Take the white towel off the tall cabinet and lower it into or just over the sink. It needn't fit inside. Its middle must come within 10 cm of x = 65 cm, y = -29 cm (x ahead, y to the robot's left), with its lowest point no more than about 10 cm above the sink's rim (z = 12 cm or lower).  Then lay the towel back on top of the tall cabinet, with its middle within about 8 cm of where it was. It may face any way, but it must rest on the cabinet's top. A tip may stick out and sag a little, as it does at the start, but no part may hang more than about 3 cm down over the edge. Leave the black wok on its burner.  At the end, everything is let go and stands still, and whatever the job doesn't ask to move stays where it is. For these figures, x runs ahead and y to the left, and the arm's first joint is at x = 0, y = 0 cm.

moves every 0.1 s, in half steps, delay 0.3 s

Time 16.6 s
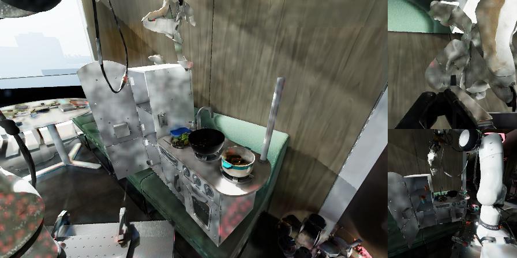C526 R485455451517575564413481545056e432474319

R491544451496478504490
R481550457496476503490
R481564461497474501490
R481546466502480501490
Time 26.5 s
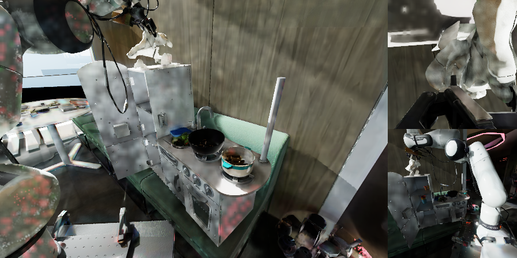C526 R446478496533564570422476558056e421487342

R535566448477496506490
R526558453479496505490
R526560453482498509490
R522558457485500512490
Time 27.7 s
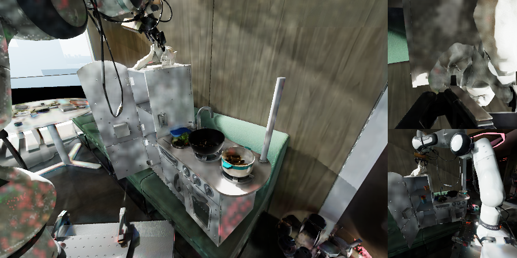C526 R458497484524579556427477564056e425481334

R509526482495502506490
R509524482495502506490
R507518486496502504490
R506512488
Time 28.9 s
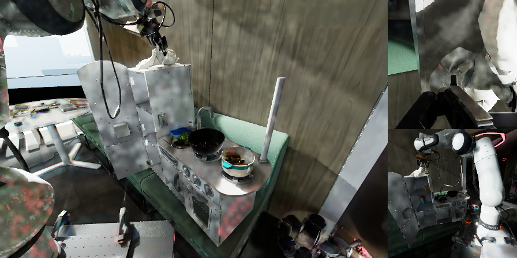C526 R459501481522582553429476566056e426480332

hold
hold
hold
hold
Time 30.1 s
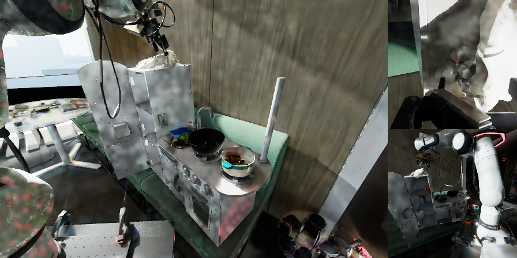C526 R459502480522582553429476567089e426480332

hold
hold
hold
hold
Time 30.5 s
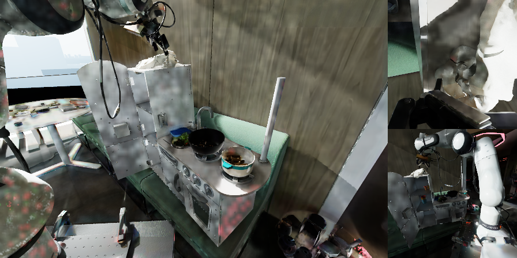C526 R459502480522582553429476567089e426480331

hold
R497484492
R491468482
R484438461
R476412441
R469398424
R464396412
R460402406
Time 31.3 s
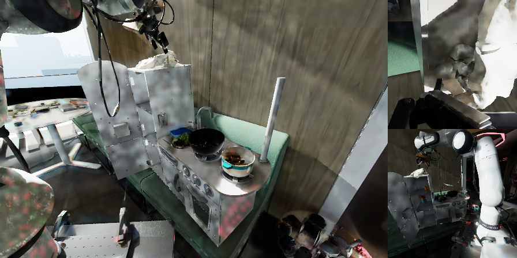C526 R458496477522582553429476567089e426478329

R459412403
R460422401
R461428400
R468444412
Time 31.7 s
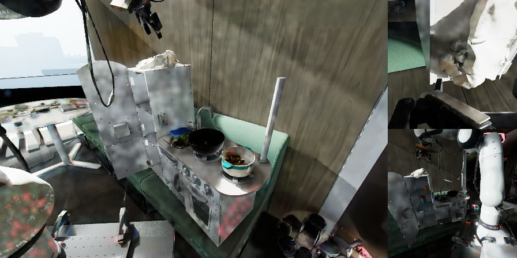C526 R453480465521582553429475566089e423474321

R474456424
R485480450
R494496472
R499508488
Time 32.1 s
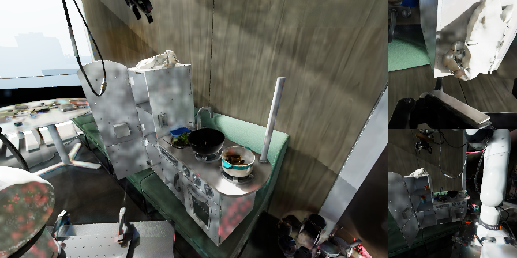C526 R448468453521582553428476565089e421471313

R501512494
R502510496
R502506496
R502504496
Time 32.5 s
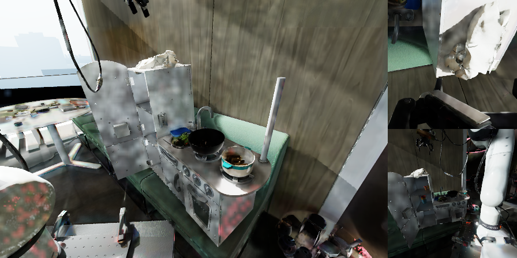C526 R447467450521582553428476566089e421470310

R502500496
R502498496
R504498497
R504498497
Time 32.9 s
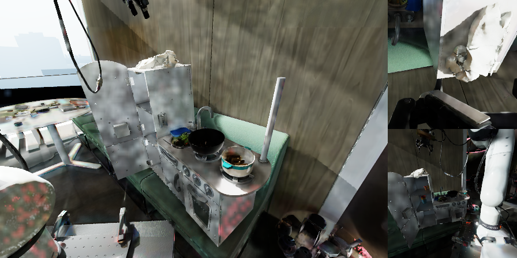C526 R446468450521583552429476566089e421470310

R504500500
hold
hold
hold
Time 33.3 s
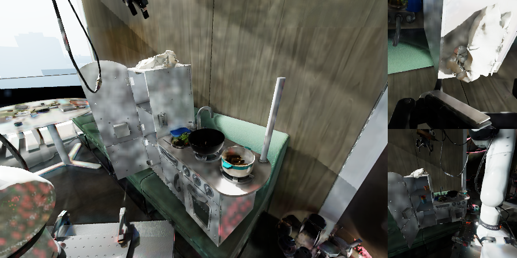C526 R447468449521583552429476567089e420470309

R501498503
R501498503
R500498504
hold
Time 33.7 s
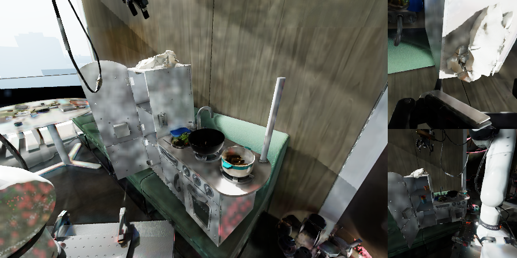C526 R447468449522582552429476567089e420470309

hold
hold
hold
hold
hold
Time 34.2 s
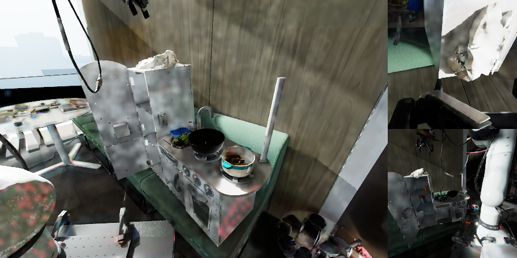C526 R447468449522582553429476567089e420470309

hold
hold
hold
hold
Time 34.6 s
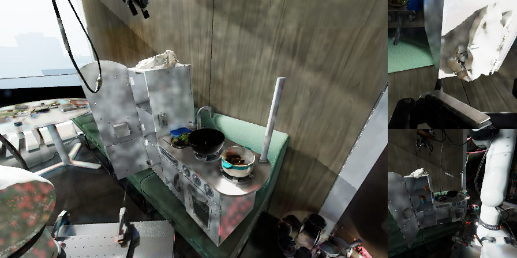C526 R447468449522582553429476567089e420470309

done
